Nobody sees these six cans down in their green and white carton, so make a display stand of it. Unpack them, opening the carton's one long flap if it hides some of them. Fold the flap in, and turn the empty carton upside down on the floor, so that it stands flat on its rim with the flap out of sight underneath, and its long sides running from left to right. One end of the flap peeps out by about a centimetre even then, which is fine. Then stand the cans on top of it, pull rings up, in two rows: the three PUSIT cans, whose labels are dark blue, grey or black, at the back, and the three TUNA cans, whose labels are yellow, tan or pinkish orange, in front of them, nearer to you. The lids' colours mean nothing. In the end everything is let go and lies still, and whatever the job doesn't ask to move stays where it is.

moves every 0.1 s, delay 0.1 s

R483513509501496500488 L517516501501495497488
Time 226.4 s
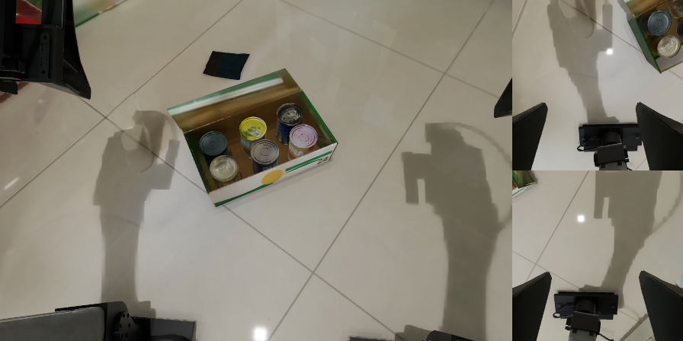C564 R570567301501589546600502494087 L437566312505588548599500490087

R465526519503492501488 L533533502502489495488
R452534523504489501493 L545543499502484493493
R449533520504490501500 L546541497503480492500
R450531519505492501500 L544540497504477491500
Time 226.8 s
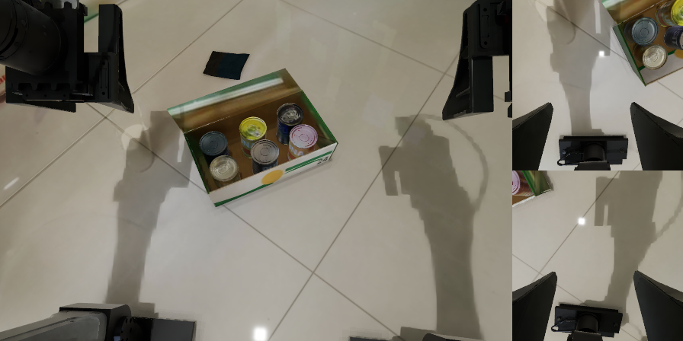C564 R556579310494588548600502509076 L450580314506587549600495497076

R451531520505492501500 L542541498504476491500
R452532520505492502500 L542542499504475491500
R452533521504492501500 L542541501504474491500
R452536522503492501500 L540540502504474491500
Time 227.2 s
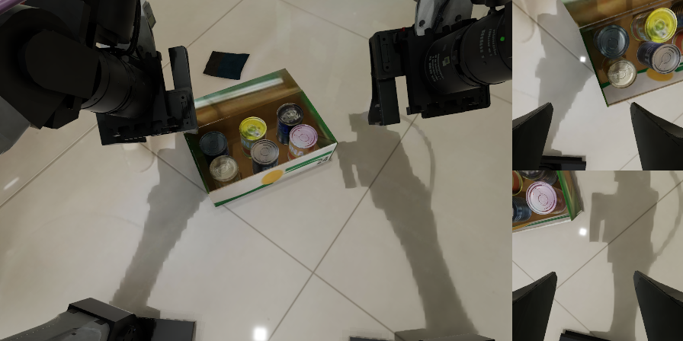C564 R539590318486583553597503522076 L467596313505585552598486514076

R451540523502491500500 L537540503505473491500
R452541522502491500500 L527541503501478495500
R452540522502490500500 L518540503498482499500
R463539517499493500500 L507534503496488503500
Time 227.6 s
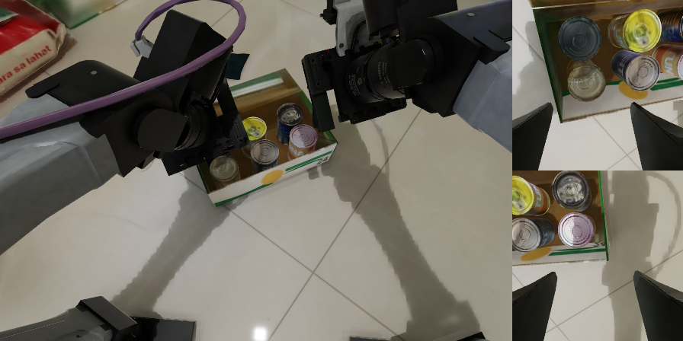C564 R522603327478581555594502535076 L479610314500585553593480532076

R472538512497495499500 L501531500495492505500
R485536505494498498500 L499516502498495504500
R491533500493499497500 L501502504502497501500
R495517500496500498500 L501495505503499500500
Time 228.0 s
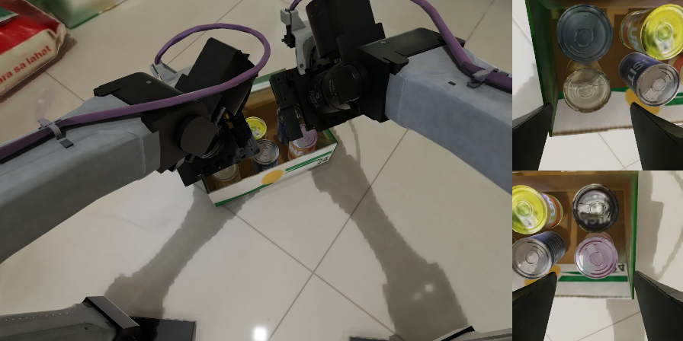C564 R516616329477584549592502539076 L479617313494587548591485538076

R496503502500500500500 L501494504503499500500
R496495503 L501494504503499500500
R496495503 L501494504503499500500
R496495503 L501494504503500500500
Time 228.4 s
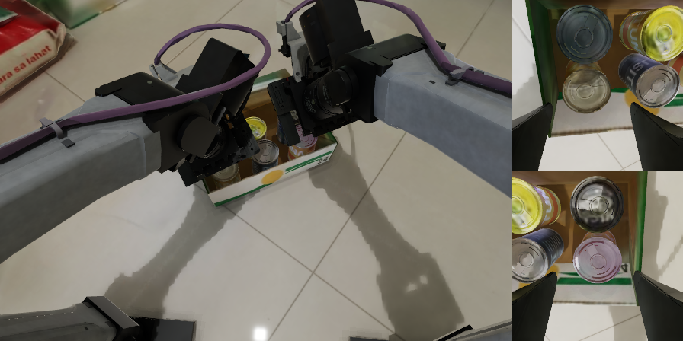C564 R516617329477585547592502540076 L479617313494587548591485539076

R496495503 L501494504503500501500
R496495503 L501494504503500501500
R496495503 L501494504503500500500
R497495503 L501494504503500500500
R498496502 L501494504503500500500
R499496502 L501494504503500500500
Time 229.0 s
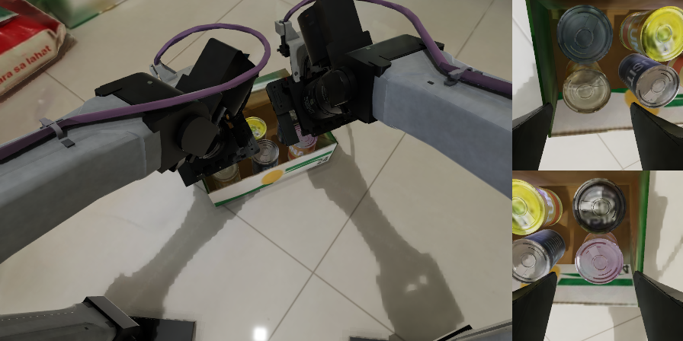C564 R515617329477585548592502540076 L479617313494587548591485539076

R499496502 L501494504503500500500
R499496502 L501494504503500500500
R499496502 L501495504
R499496502 L501495503
R499496502 L502495502
R499496502 L502495502
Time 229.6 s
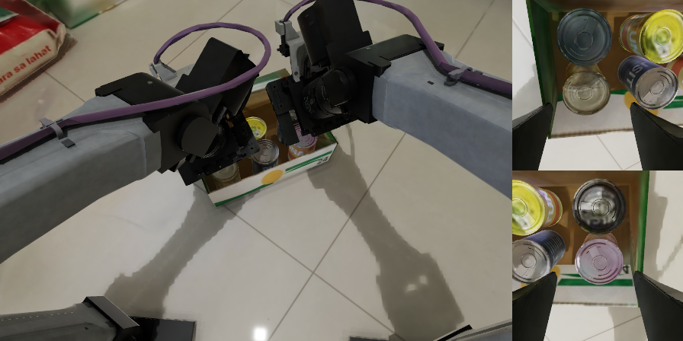C564 R515617329477585548592502539076 L479617314493587549591485539076

R499496502 L502496502
R499496502 L501496502
R499496502 L501496502
R499496502 L501496502
R499496502 L501496502
R499496502 L501496502
R500497502 L501496502
R499497502 L501496501
R499497502 L501496501
R500497501 L501496501
R500497501 L501496501
R500507500498500499493 L500506500498500501487
R500517499496500498493 L499517499495500503487
R501525498493500497495 L499526498492500505493
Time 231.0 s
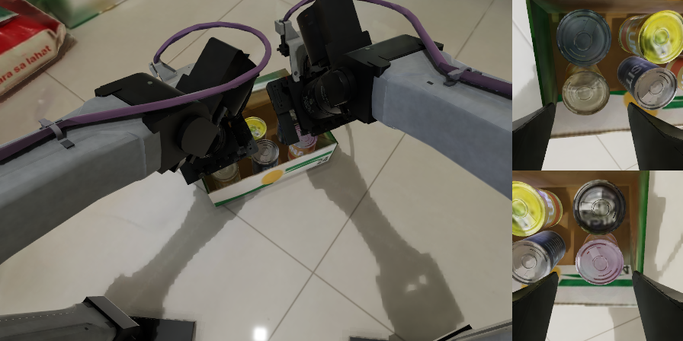C564 R515617329477585548592502539070 L479617314493586550591485539063

R501533497491500496500 L498533496490500507500
R502536495490500496500 L496536494489500508500
R503535494490500496500 L495535492489500508500
R502522496494500498500 L496523495492500505500
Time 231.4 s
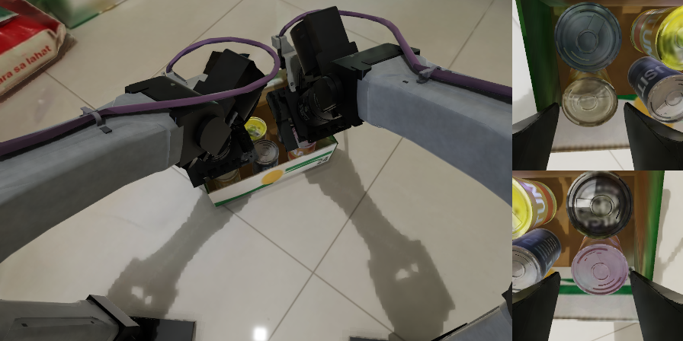C564 R515626328480589541592502539069 L480625314489590543592493539063

R501511498497500499500 L496514496495500503500
R502507499 L495511496496500503500
R502507499 L495511495496500503500
R503507499 L494511496496499503500
R503507499 L494511496496499503500
R502506499 L494511495496500503500
R502506499 L495511496496500503500
R502506499 L495511496496499503500
R502506499 L494511496496499503500
R503506499 L494511496496499503500
R502506499 L495511496496500503500
R502506499 L495511496496500503500
R502506499 L495511496496499503500
R502506499 L494511496496499503500
R502506499 L495512496496499503500
R502505499 L495514496496499503500
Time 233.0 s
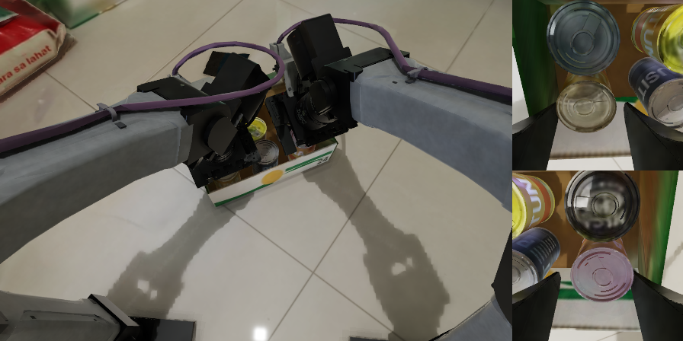C564 R514628328480590539592503539068 L480626314488590542592494539063

R502504499 L494516494495500503500
R502503499 L492518492494499504500
R501503499 L493515493495500503500
R501503499 L494513495496500503500
R502503499 L494513495496500503500
R502503499 L494513495496500503500
R501503499 L494513495496500503500
R501503499 L494513495495499503500
R501503499 L494512494496500503500
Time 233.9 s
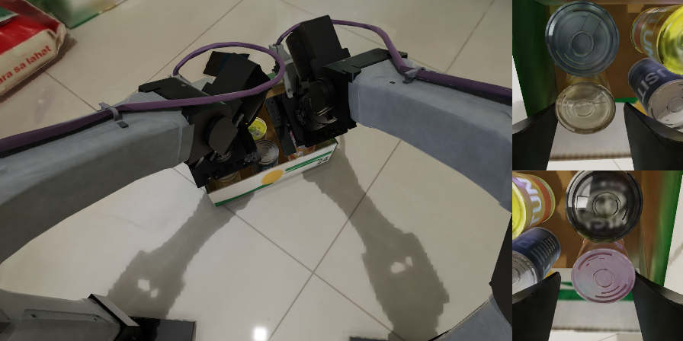C564 R514628328481590539592503539068 L480626314488590542592494539063

R502503499 L495511494496500503500
R502503499 L495511494496500503500
R501503499 L495511494496500503500
R501503499 L495511494496500503500
R501503499 L494511494496500503500
R501503499 L494510494496500503500
R502503499 L495509494496500502500
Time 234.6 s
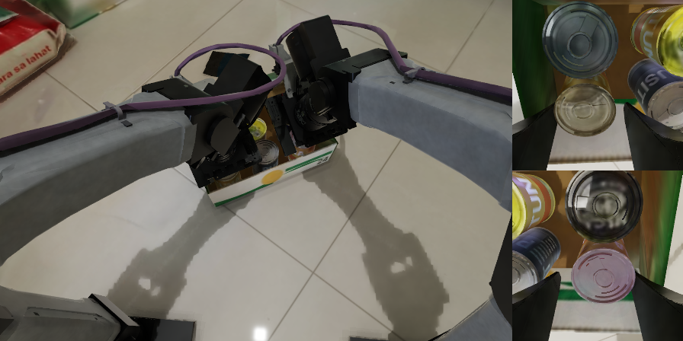C564 R514628328481590539592503539068 L480627314488590542592494539063

R502503499 L495509493496500502500
R501503499 L495508493496500502500
R501503499 L495508493496500502500
R501503499 L495508493496500502500
R501503499 L496508494497500502500
R501503499 L496508494497500502500
R501503499 L496508494497500502500
R501502499 L495508494497500502500
R502502499 L496508494497500502500
R502501499 L495508493496500502500
R502501499 L495508493496500502500
R502501499 L496508494497500502500
R502501499 L496508495497500502500
R502501499 L496508494497500502500
L496508494497500502500
L496508494497500502500
L496508494497500502500
L496508494497500502500
R501501499500500500472 L496508494497500502477
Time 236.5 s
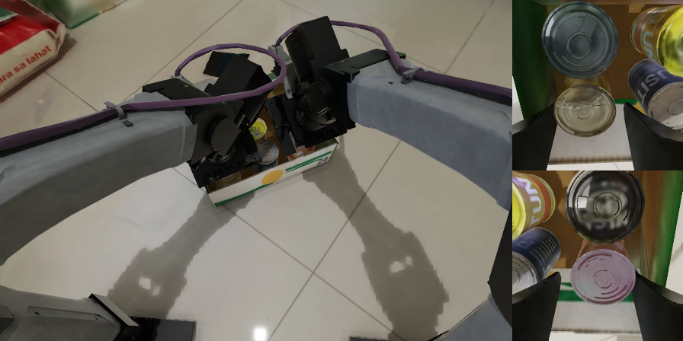C564 R514628328481590539592503539068 L480627314488590542592494539063

R501501499500500500472 L496508494497500502477
R499500498500500500484 L497505495497500501487
R497499497499499501489 L498504496498500501488
R496499497499499501489 L499504497498500500488
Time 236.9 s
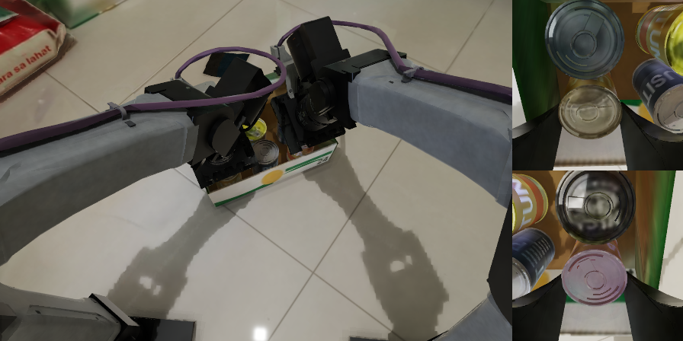C564 R516629328482590539592501539053 L480628314487590541592496539053

R496499497499499502489 L499504497498500500488
R496499498 L499504497
R496499497 L499504497
R495485502 L499489500
R493472507 L499474504
R492449508 L500450505
R491427511505499503490 L503429510504500498490
R491411512508500505490 L507415514508501495490
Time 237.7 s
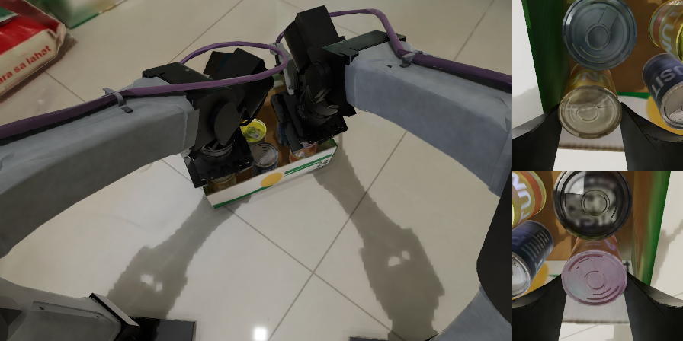C564 R516622326486594530592501539053 L477620310481593531592506539053

R491406512510500506490 L508409515510501493490
R500421493511504505490 L496426500511507493490
R510439474510508505490 L483446485511512493490
R521461453507512504490 L467469466508518494490
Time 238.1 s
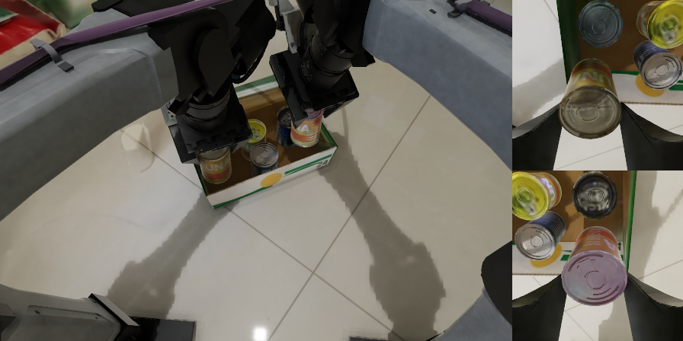C564 R517604326486593534593501537053 L476602309484592535594503535053

R527474441507515503490 L459485454506521496490
R529485439506517502490 L458495450504524497490
R529490441506518502490 L461498453505526497490
R528492442506518502490 L466504458506527496490
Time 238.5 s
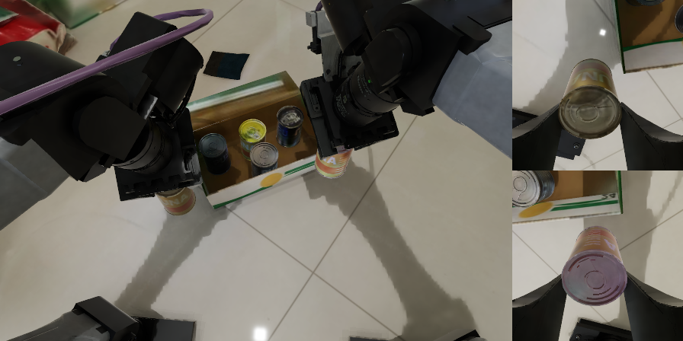C564 R527602305492593535597500524053 L459603291491593536598503517053

R528493442507518502490 L470510462506528497490
R529494441506518502490 L482528474505522497490
R530497441506518502490 L491542486505516497490
R527508447506518501490 L500543495504511497490
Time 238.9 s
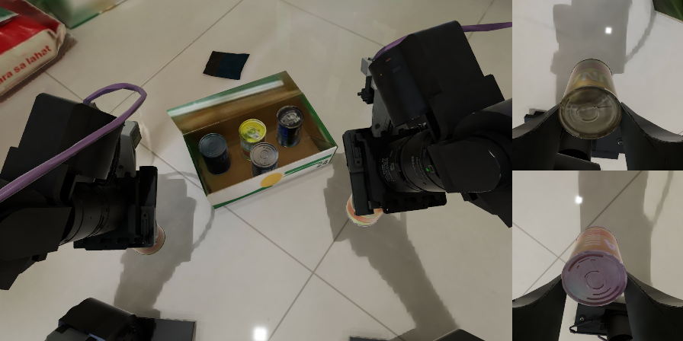C564 R538603284499593538600498508053 L449615280498592539600502499053

R525519452505517501490 L503535499504507496490
R516537468504513501490 L505520504506504496490
R508549482504508501490 L505510506506503496490
R502546494504504502490 L505505507506502496490
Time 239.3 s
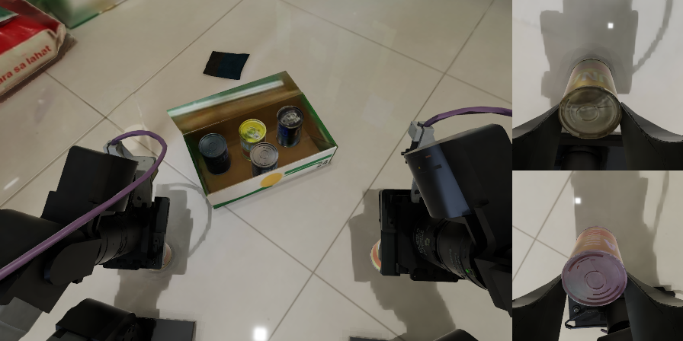C564 R545615272504592540600498494053 L449628277500593536600503494053

R500537497504502502490 L505503507507501496490
R499523500504501502490 L505500506505501496490
R498514501504501502490 L505498504503501496490
R498509501504501502490 L505497504503501497490
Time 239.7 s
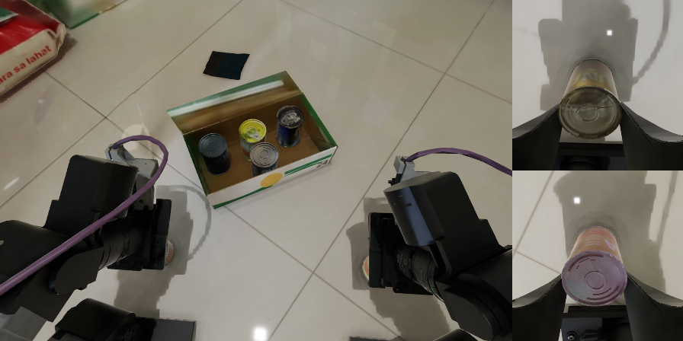C564 R546628270505592538600497494053 L449629279501591540600502493053

R498509500504501502490 L505497504503501497490
R498503502504501502490 L505497504503501497490
R498499502504501502490 L505497504503501497490
R497498502503501501490 L505497504503501497490
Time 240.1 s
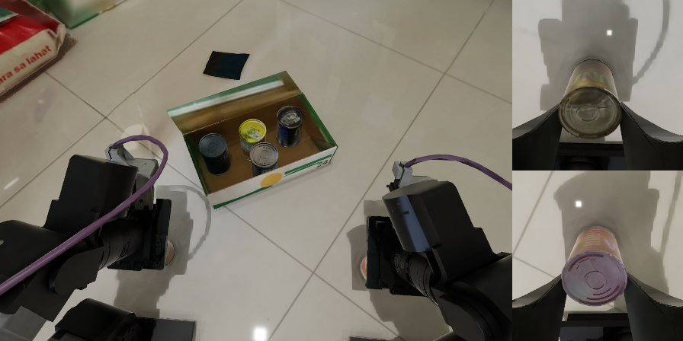C564 R545630271504591540600498493053 L449629279501591540600502493053

R497498502503501501490 L505497504503501497490
R497498502503501502490 L504497504502500497490
R498498502503501501490 L504497503502500497490
R498498502503501501490 L503497502
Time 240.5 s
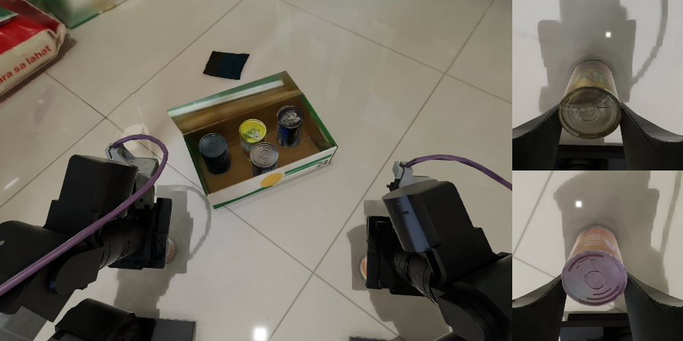C564 R545630271504591540600498493053 L449629279502591541600501493053

R498498502503501501490 L503497502
R498497502503501501490 L503497502
R498498502503501501490 L503497501
R498498502503500501490 L502497501
R498498502503500501490 L502497501
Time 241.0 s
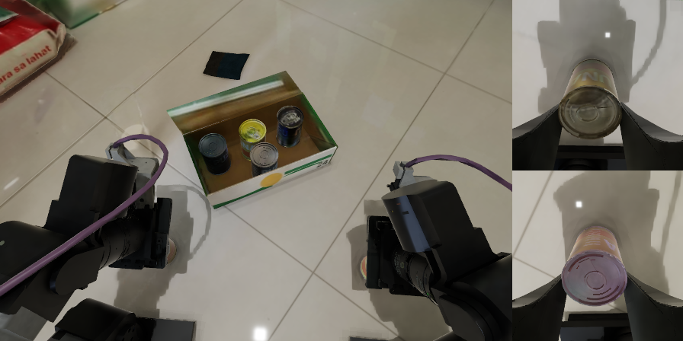C564 R545630271504591540600498492053 L449629279502591541600501493053

R498498502503500501490 L502497501
R498498502503500501490 L502498501
R498498502503500501490 L502497501
R498498501503500501490 L502498501
R498498501503500501490 L502498501
R498498501 L502498501
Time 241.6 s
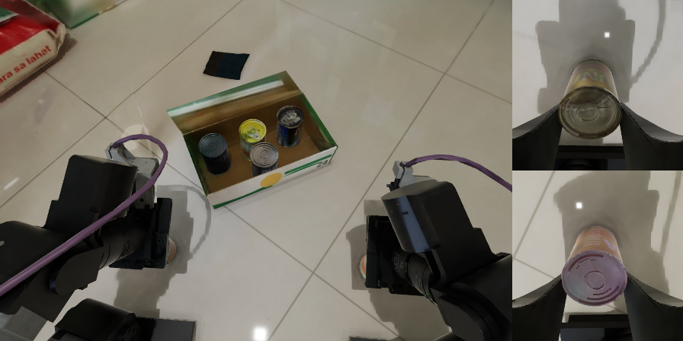C564 R545630271504591541600499493053 L450629279503591541600500493052

R498498501 L502498501
R498498501 L502498501
R498498501 L502498501
R498498501502500501524 L502498501501500499524
R498498501502500501524 L502498501501500499524
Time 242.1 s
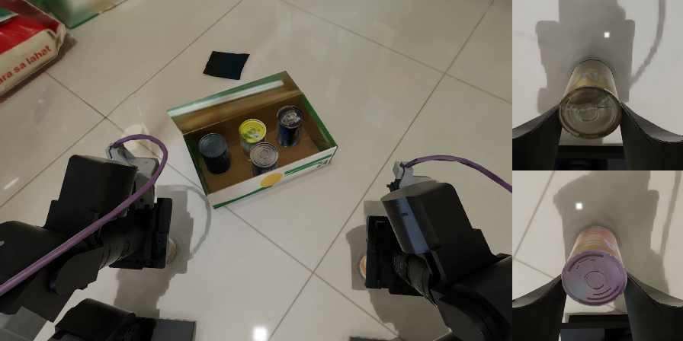C564 R545630271505591541600498492058 L450629279503591541600500493057

R498498501502500501517 L501498501501500499517
R498498501 L500498502
R498498501 L500498502
L499498502
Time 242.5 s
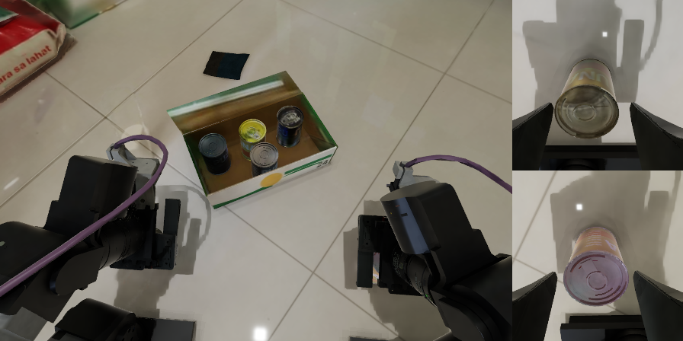C564 R545629271504591542600499492076 L450629279504591541600499492075

R499476501 L499476503
R499454502 L499454504
R491441519504498502500 L505440519504497499500
R482440537508496504500 L511439532508495498500
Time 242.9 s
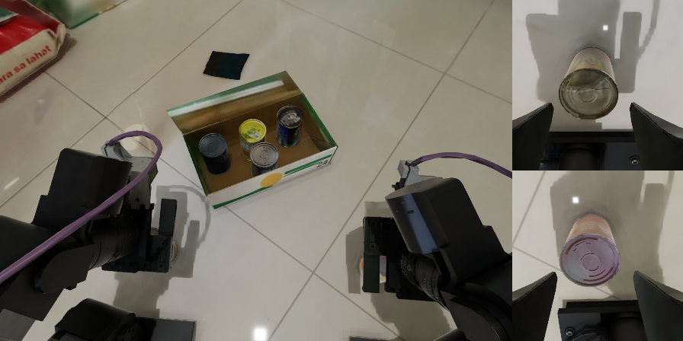C564 R545620271505591542600498492076 L451619279504591541600499492075

R477463546505492503500 L519462542506489497500
R473480551504489502500 L525478551507484495500
R468488556504486502500 L528487558508480495500
R467488557504485503500 L527488559508478495500
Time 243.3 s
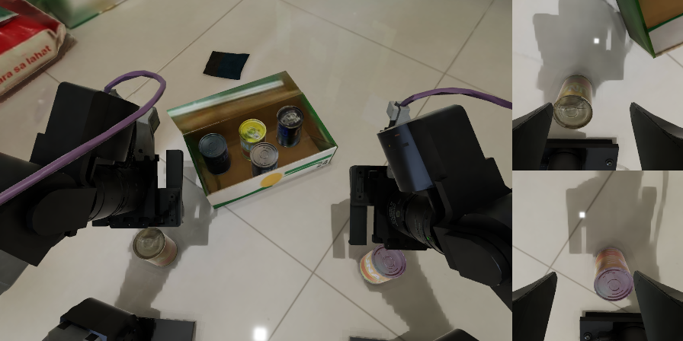C564 R538614288502589545600499499076 L459613294505590543600494502075

R466487559505484503500 L527485561509477495500
R464486560506484504500 L528485563510476494500
R465487559505484503500 L527486561510476494500
R465487559505484504500 L526487559510476494500
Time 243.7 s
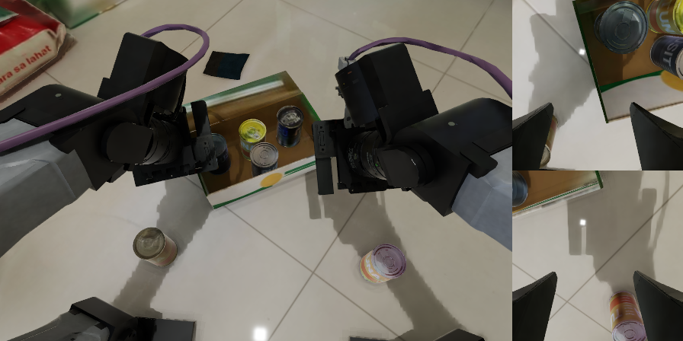C564 R528613307495587548599500512076 L468613313501587549597487521075

R464487561505483504500 L520493548507480497500
R464487561506483504500 L515500539504484499500
R464488562506483504500 L509505528501489502500
R464488561506483504500 L507506522500493503500
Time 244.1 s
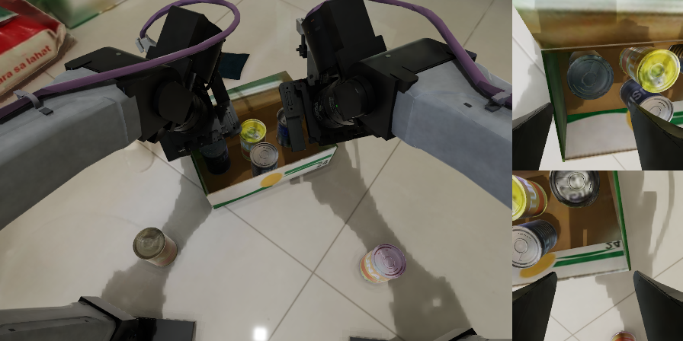C564 R517613327487585551597500525076 L474616324495587549592486535075

R470495551504485503500 L504500515502496503500
R476502540502488502500 L502494510504497502500
R484508527499491502500 L501489509505498501500
R489511519498494501500 L501489508505498501500
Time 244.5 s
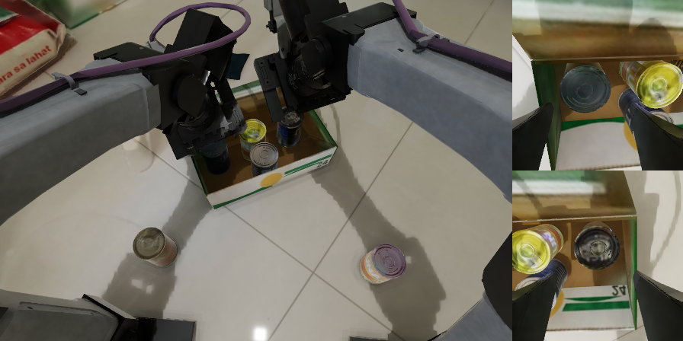C564 R510616340481585550593500535076 L474618325493588547592487537075

R493504511499496502500 L501490508505498501500
R496496507500497502500 L501490508504498501500
R496490506501497503500 L501490507504498501500
R496490506501498503500 L501490507504498501500
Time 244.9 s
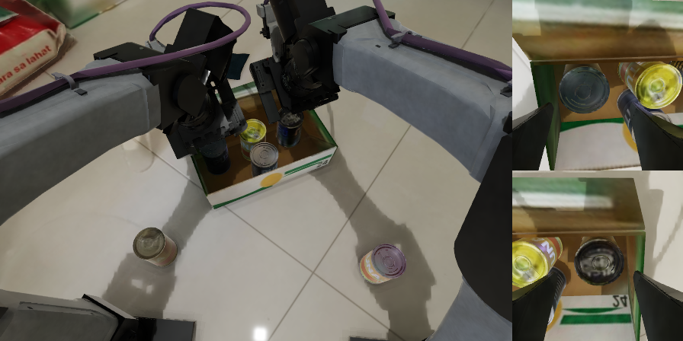C564 R509619341481586548593500537076 L474618325493588547592487538075

R496490506501498503500 L500490507504498502500
R496491506501498503500 L500490507504498502500
R496491506501498503500 L500490507504498502500
R497491506501498503500 L501490507504498501500
R497491506501498503500 L501490507504498501500
R496491506501498503500 L501490507504499501500
R496491506501498503500 L501490507504499501500
R496491506501498503500 L501490507504499501500
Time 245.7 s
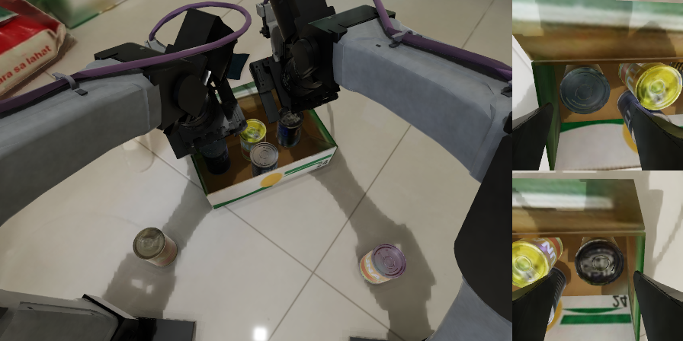C564 R509619341481586548593500537076 L474618325492588547592488538075

R497491506501498503500 L501490507503499501500
R496491506501498503500 L502490507503499501500
R498493505501498502500 L502490507503499501500
R499495504 L501492505503499501500
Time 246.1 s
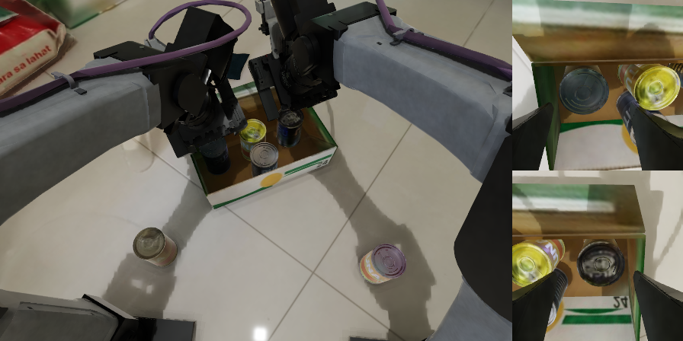C564 R508618341480585548593500537076 L474617326492587548592487538075

R499495504 L501493505
R499495504 L501493505
R499495504 L501493505
R499495504 L501493505
R499497503 L501493505
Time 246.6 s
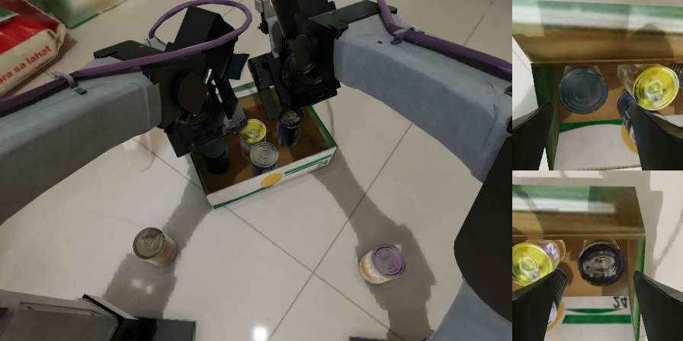C564 R508616342479585548592501538076 L474617326492587548592487538075

L500494504
L500496503
L500498501
L500498501
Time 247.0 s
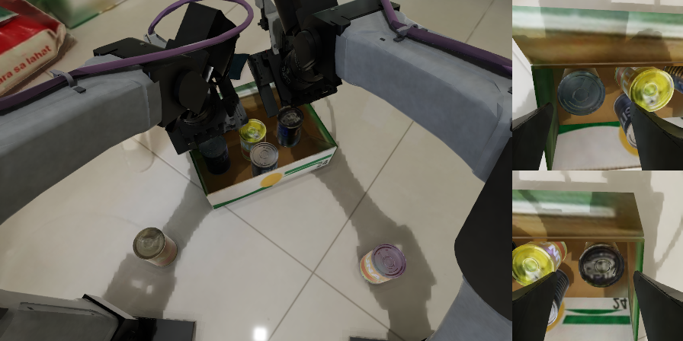C564 R508616342478585548592501539076 L475616327491586550591487538075

hold
hold
hold
hold
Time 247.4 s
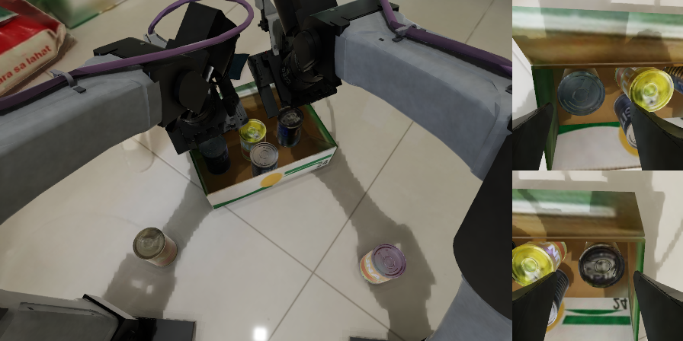C564 R508616342478585548592501539076 L475616327491586550591487538075

hold
hold
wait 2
R500509500498500499495 L500509499497500501500
R500518499496500498495 L499519499495500503500
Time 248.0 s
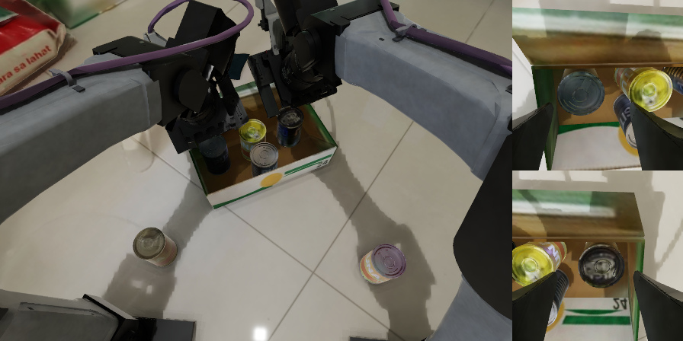C564 R508617342478585548592501539074 L475616327491586550591487538075

R501526497494500497500 L499527498492500504500
R501529497493500497500 L498531497491500504500
R502529496493500497500 L498531496491500504500
R502529496493500497500 L498530495491500504500
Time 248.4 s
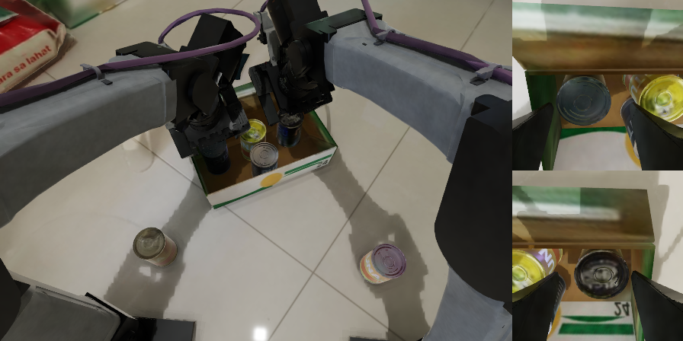C564 R508626342481589541592501539071 L474624327487590542592495539075

R501515497497500498500 L499519496495500502500
R502507499 L498510497497500501500
R503506498 L497507497
R503506498 L496507497
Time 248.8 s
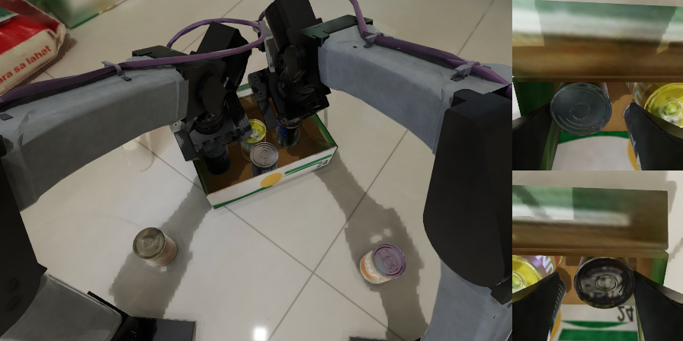C564 R507627341480590539592503539071 L475626327486590540592496539075

R503506498 L497507497
R503506498 L497507497
R503506498 L497507497
R503506498 L497507497
R503506498 L497507497
R503506498 L497507497
R503506498 L497507497
R503506498 L498507496
R503505498 L498507496
R503505499 L498507496
R503505498 L498507496
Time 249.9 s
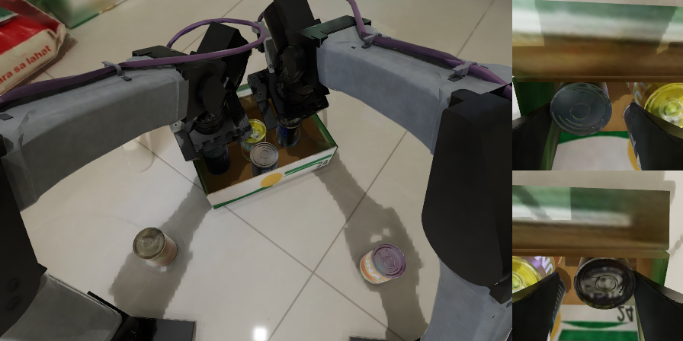C564 R507628341481590540592502539071 L475627327487591540592496539075

R502504499 L498507496
R503504498 L498507496
R503504499 L498507496
R503505499 L498506496
R503504499 L498505496
R503504499 L498505496
R503504498 L498505496
R503504499 L498505496
R503504499 L498505496
R503504499 L498504496
R503504499 L498504496
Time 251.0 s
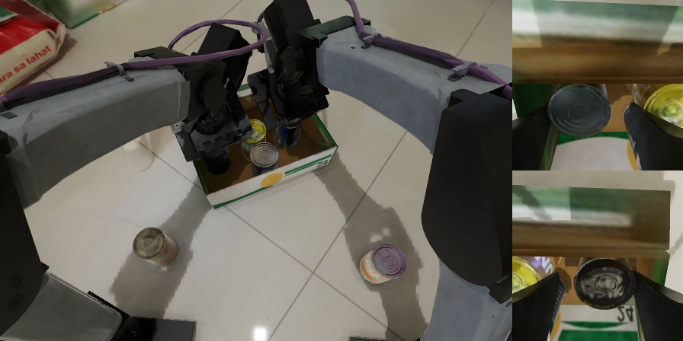C564 R507628341481590539592502539071 L475627327487591540592496539075

R503504499 L498504496
R503504499 L498504496
R502504499 L498504496
R502504499499500500470 L498504496498500501465
R502504499499500500470 L498504496498500501465
R499501498500500501482 L500499500500500500480
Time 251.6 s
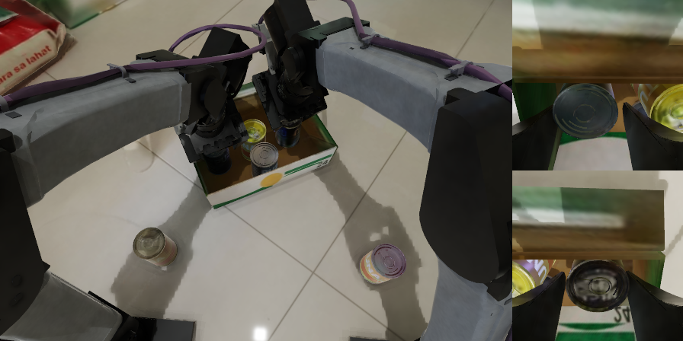C564 R509629342484590540592499538052 L474629325485591538592499539052

R496499496500499503489 L502497502501500499489
R496499496499499503489 L502497502501500499489
R496499496499499503489 L501497502501500499489
R496499496 L501496502
R496499496 L502497502
R494485500 L501483505
R493470504 L501469508
R493447506 L503447510503500499490
